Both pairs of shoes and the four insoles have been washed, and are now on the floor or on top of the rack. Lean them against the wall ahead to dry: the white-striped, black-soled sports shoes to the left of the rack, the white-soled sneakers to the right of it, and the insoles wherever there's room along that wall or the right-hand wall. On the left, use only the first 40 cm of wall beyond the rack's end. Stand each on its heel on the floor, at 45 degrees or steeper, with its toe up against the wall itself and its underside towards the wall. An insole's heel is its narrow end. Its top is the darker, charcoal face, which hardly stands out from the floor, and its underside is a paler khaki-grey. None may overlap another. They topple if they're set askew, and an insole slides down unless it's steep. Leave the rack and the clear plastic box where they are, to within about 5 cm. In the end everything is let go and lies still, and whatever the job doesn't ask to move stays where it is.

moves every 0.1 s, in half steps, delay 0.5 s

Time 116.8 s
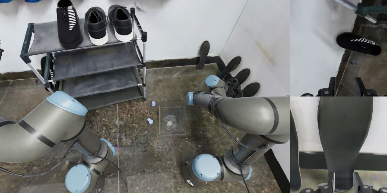C555 R656716402579562506511496401032 L319610407479577561529564429033

L512480487499506506500
hold
hold
hold
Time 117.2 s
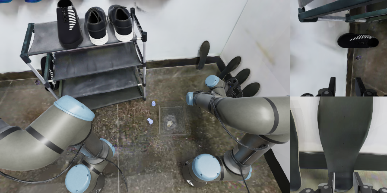C555 R656716402579562506511496401032 L330594399477577560505563422033

hold
L503498504498504502500
L517490522493514509500
L537480545487528521500
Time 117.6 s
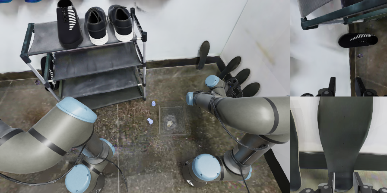C555 R656716402579562506511496401032 L331592398477576561501562422033

L560472568482542530500
L580466584479554538500
L601460597477564544500
L619458601476570549500
L635458599476574551500
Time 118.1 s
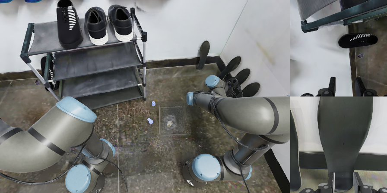C555 R656716402579562506511496401032 L334590401477577559491559420033

L646460594477576554500
L649464584480574552500
L646468572482570550500
L636474557485562544500
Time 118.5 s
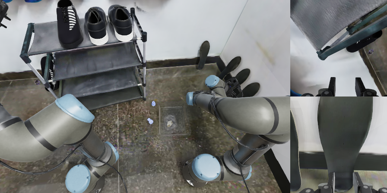C555 R656716402579562506511496401032 L351583418478579557447540425033

L619480545487552539500
L593486531490538529500
L560492519494524519500
L525498509497510508500
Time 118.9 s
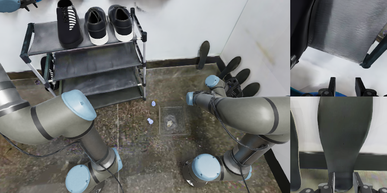C555 R656716402579562506511496401032 L378575433478580556410507456033

L506500503
hold
hold
hold
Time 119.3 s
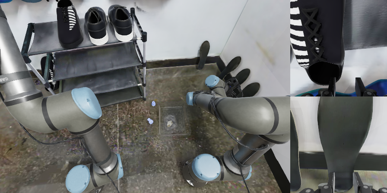C555 R656716402579562506511496401032 L396572439478579557403485482033

hold
hold
hold
hold
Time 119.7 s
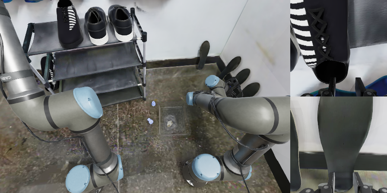C555 R656716402579562506511496401032 L397572439478579557403484483033

L488538517490498499500
L466608546472494495500
L457638555465492494500
L474590535478494497500
L493528509494498499500
hold
L502496498
hold
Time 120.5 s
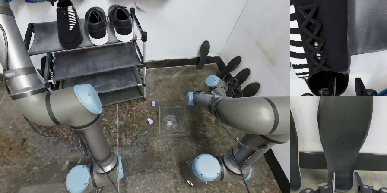C555 R656716402579562506511496401032 L392587446478587545403485482033

hold
hold
hold
L500502500500500500468
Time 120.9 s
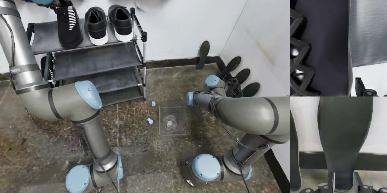C555 R656716402579562506511496401032 L392591447478588543403485482033

L500500500500500500468
L500500500500500500468
L500496498500500502482
L500502500500500500487
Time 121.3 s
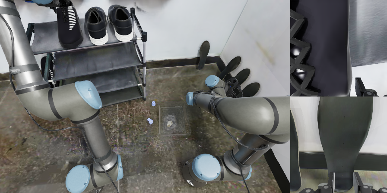C555 R656716402579562506511496401032 L392590447478588543403485482033

L500502500500500500488
L502500500500500500488
hold
hold
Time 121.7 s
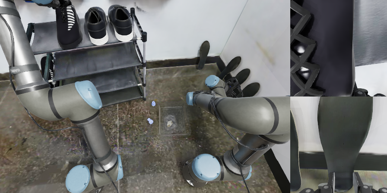C555 R656716402579562506511496401032 L391590447478588543403484482013

hold
hold
hold
hold
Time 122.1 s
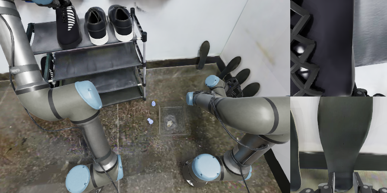C555 R656716402579562506511496401032 L391590447478588543403484482012

hold
hold
L505474462
L517432391
L521416360
L513444407
L501484472
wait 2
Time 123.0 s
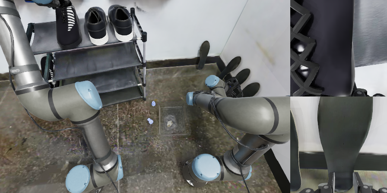C555 R656716402579562506511496401032 L393586440478588542403484482012

hold
hold
hold
hold
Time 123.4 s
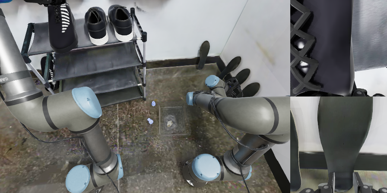C555 R656716402579562506511496401032 L395579429478588542403484482012

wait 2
L494500497500496498490
L481502492503488490490
L462502483509476479490
L443504473514464467490
L428504463517452460490
L417506454520444452490
L410504445525436445490
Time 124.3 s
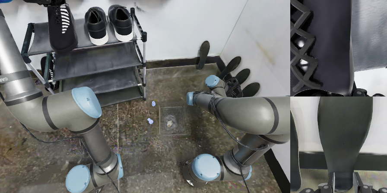C555 R656716402579562506511496401032 L393579428478588542403486479012

L409502439527432441490
L410500431530430437490
L414500429530430437490
L420500426532430435490
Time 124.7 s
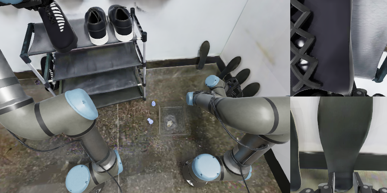C555 R656716402579562506511496401032 L381580422487588547412512453012

L428498427532434437490
L436498428531440441490
L445496435531446447490
L455496442528454455490
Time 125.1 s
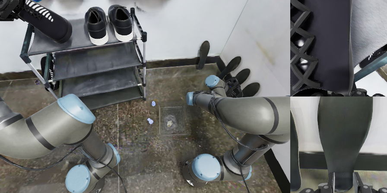C555 R656716402579562506511496401032 L364580410497581559452550428012

L464498451525464463490
L474500463518474472490
L485500478510484481490
L493500491505492491490
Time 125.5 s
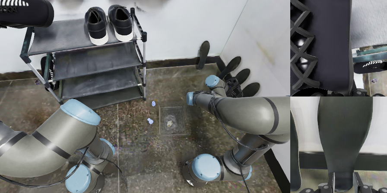C555 R656716402579562506511496401032 L352580397499568573505573432012

hold
hold
hold
hold
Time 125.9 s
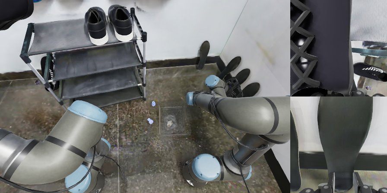C555 R656716402579562506511496401032 L347579389496559581532577445012

L491506505
L468524514497496492490
L432552528496490483490
L398584542493484475490
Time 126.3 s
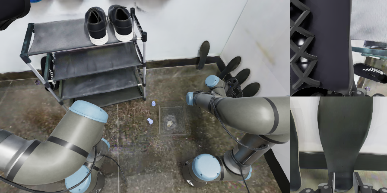C555 R656716402579562506511496401032 L346579389496558581533577446012

L372614555491478471490
L357644567488474464490
L346676578487470460490
L345706584487468456490
L352732587485464456490
L367754587485462456490
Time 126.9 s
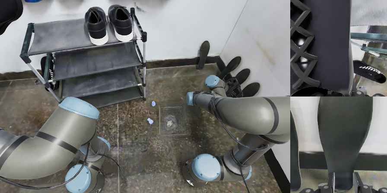C555 R656716402579562506511496401032 L330593395497562579548570447012

L383768585483460458490
L404776579483460458490
L427774570482460462490
L449766558484462466490
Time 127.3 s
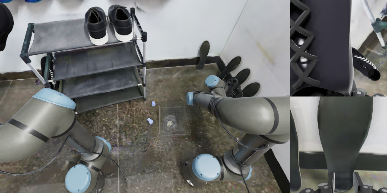C555 R656716402579562506511496401032 L301628410499568573574549455012

L466746546485466470490
L481718538487470474490
L493682527490476479490
L500638518492480485490
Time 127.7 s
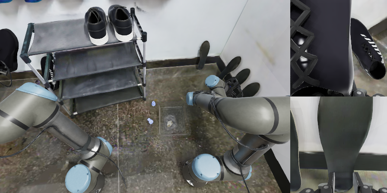C555 R656716402579562506511496401032 L282677425500576565593523473012

L503586510495488491490
L503538506496494498490
L502510502
hold
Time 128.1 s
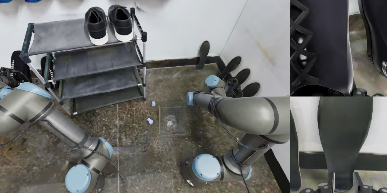C555 R656716402579562506511496401032 L277718432501581559600505491012

hold
hold
L501506508506502501490
L500510514510504501490
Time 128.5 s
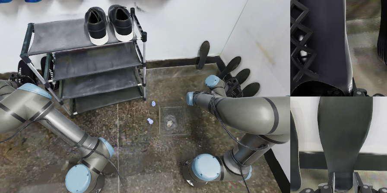C555 R656716402579562506511496401032 L277729433501582557600501497011

L500512518512504501490
L498512516512504503490
L498512516512502503490
L498514518512502503490
L496512516510502501490
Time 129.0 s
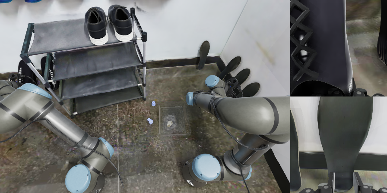C555 R656716402579562506511496401032 L278730434501581559600501496011

L498510514510502501490
L497506506506502501490
hold
L498502498500500502522
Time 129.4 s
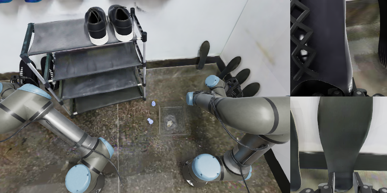C555 R656716402579562506511496401032 L278732438501576565600504494011

L498500500500500502522
L498500500500500500522
L500498500500500500514
L500482484
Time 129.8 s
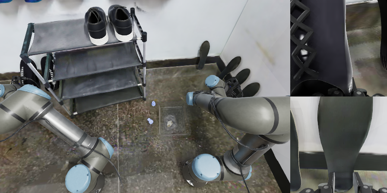C555 R656716402579562506511496401032 L278733440501573568600505493011

L498466466
L498446451
L498442449
L500440448
